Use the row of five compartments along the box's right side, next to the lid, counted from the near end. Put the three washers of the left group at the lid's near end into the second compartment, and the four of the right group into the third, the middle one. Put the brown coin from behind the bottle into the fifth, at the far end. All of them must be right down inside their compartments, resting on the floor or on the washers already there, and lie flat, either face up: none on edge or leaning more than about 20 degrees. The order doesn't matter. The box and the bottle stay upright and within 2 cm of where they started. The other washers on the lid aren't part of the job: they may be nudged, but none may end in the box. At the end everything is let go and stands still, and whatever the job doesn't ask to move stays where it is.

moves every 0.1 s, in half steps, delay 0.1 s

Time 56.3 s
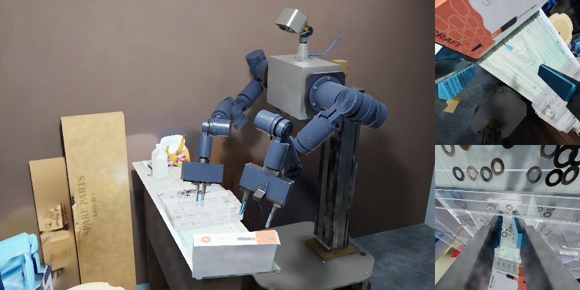C520 R486710648491592461594520527014e515635744 L533686575472595491416480550092e570661627

R499480508
R502474511
R502470513
R501468515
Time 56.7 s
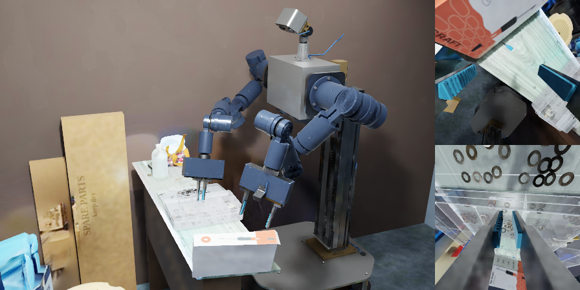C520 R487706650492592462594520528014e511636747 L533686575472595491416480550092e570661627

R501466515
R501464515
R502474518503486503507
R504484518504470506507
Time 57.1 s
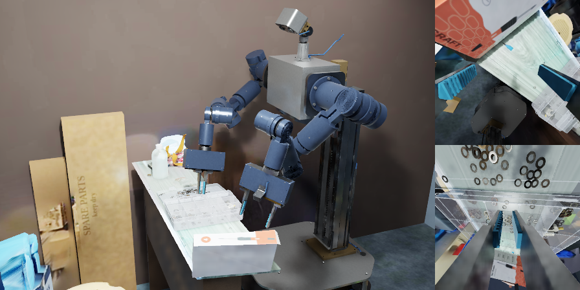C520 R487699654493592463591521535020e507636750 L533686575472595491416480550092e570661627

R502492511503482503500
hold
hold
hold
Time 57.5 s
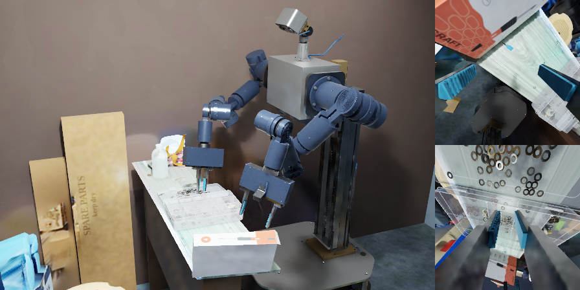C520 R487698656494593463589522540020e505635751 L533686575472595491416480550092e570661627

R500500500499498502500e499502502
R501502503501494503500e499504502
R501506509503488503500e499504502
R504508512504480506500e498506506
R505510515505474508500e500508506
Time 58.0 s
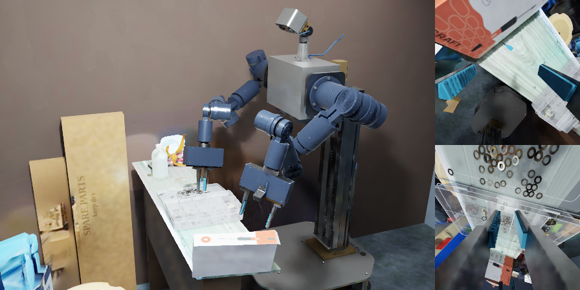C520 R487699657494593464584524549020e505636752 L533686575472595491416480550092e570661627

R506514519505470508500e499510508
R506514524507468509500e498512510
R506514525507464511500e499512508
R508516526507460511500e498512510
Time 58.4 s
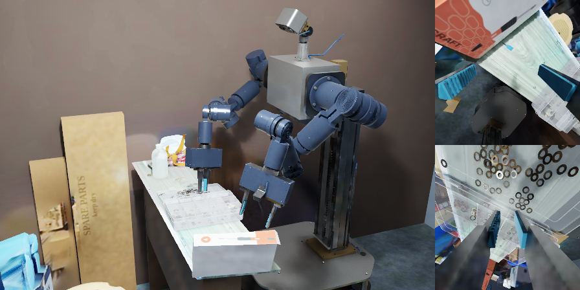C520 R489702662496595469564526573020e505638754 L533686575472595491416480550092e570661627

R507518528509458510500e499512508
R506518530509454510500e501512509
R508516531507454511500e500514513
R507518532507454509500e500514513
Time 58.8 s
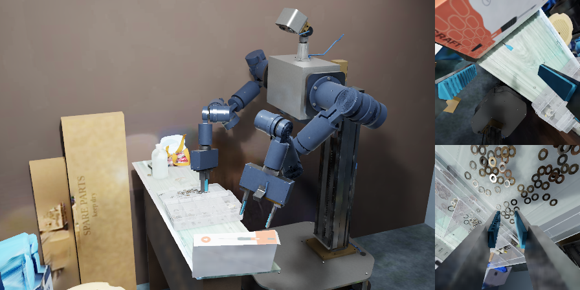C520 R491705668499596473536525590020e505640755 L533686575472595491416480550092e570661627

R507518532507454509500e500512511
R508516531507456509500e500512511
R506514530506456506500e501512509
R507512528506458506500e501512509
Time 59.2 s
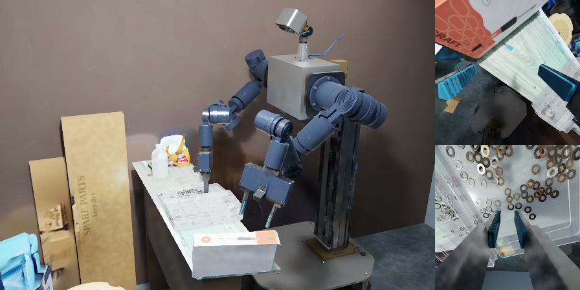C520 R492709675502598479500521598020e505643758 L533686575472595491416480550092e570661627

R508512526506462506500e501510509
R506512524505464504500e501510509
R504510523503468503500e501510509
R504508518503472503500e499508508
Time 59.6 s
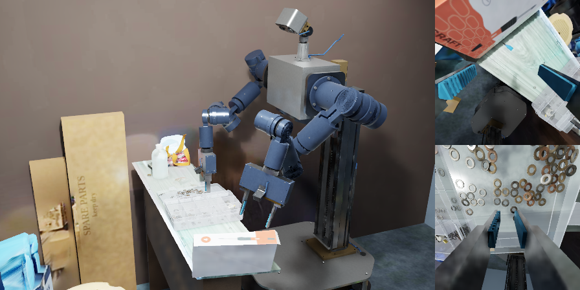C520 R494711680503599484472517595020e505645759 L533686575472595491416480550092e570661627

R505506515503478503500e500506506
R502504511502486501500e501506504
R502504507500492500500e501504504
Re499502502
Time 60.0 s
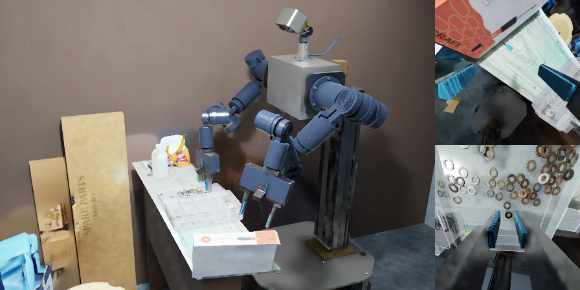C520 R494712683504599485461515591020e505646760 L533686575472595491416480550092e570661627

hold
hold
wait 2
R498500499
R496502499500498500500
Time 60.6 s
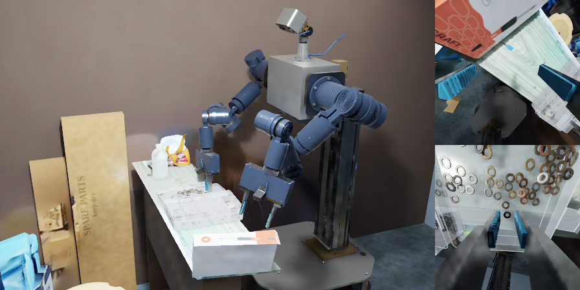C520 R494712683504599485460515591020e505646761 L533686575472595491416480550092e570661627

hold
R498502499
R500504500
R500504500
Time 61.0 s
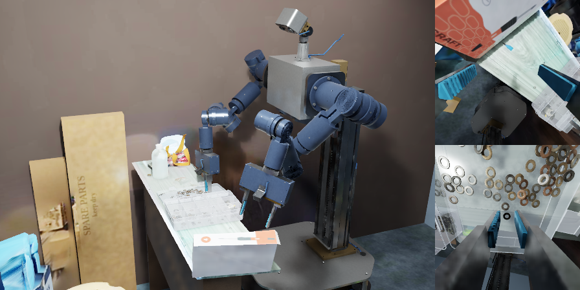C520 R494713682504599485460515590020e505646761 L533686575472595491416480550092e570661627

R500504500
hold
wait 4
R501502498
R498504499
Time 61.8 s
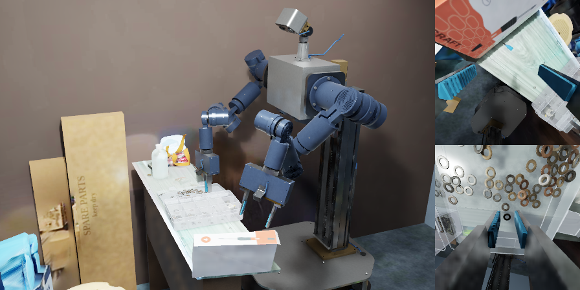C520 R494713682504599485460515590020e505646761 L533686575472595491416480550092e570661627

R500502500500500500487
R500500500500500500487
hold
hold
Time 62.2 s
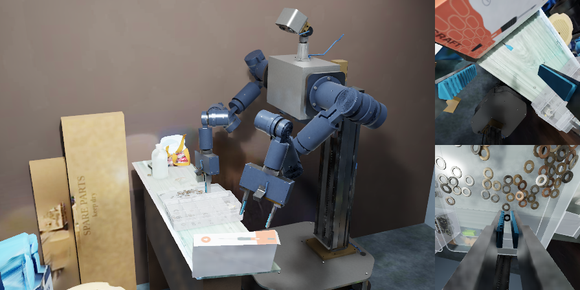C520 R493713682504599485460515590009e505646761 L533686575472595491416480550092e570661627

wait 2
R500502500
hold
R500486500
R499474504
R495468490485504501500
R494466475470510502500
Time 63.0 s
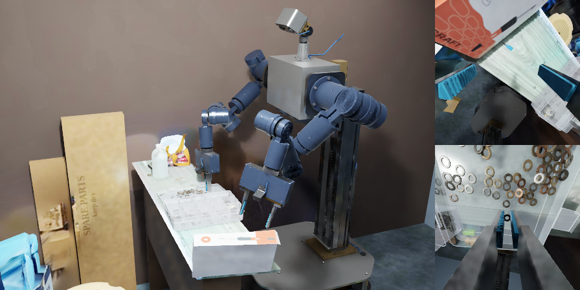C520 R493709681504598480461520590009e505648763 L533686575472595491416480550092e570661627

R493468468468512501500
R491468461467512503500
R494482476480506501500
R499498497
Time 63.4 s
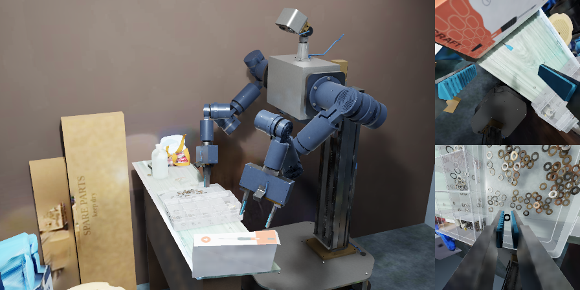C520 R492703675500592460467538586009e504652770 L533686575472595491416480550092e570661627

hold
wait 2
R498498487e500492489
R495496460e500476466
R491492431498500499500e501458445
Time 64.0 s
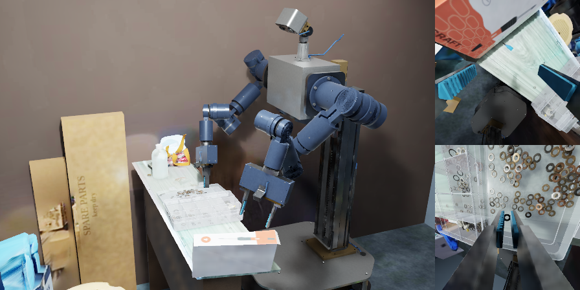C520 R491703669501591460468539586009e504649765 L533686575472595491416480550092e570661627

R486486414496500499500e505446434
R483480417496502501500e509444433
R484480433495504502500e511452445
R490486458e510468465
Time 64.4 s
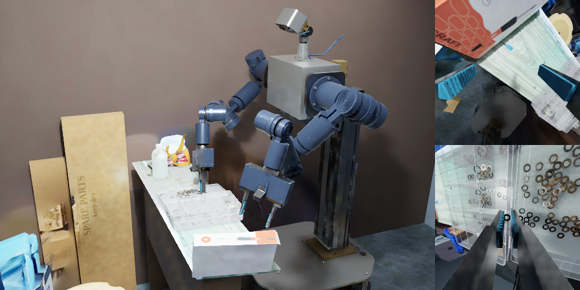C520 R488700655500590457469541586009e505641756 L533686575472595491416480550092e570661627

R497494484e505486487
hold
hold
hold
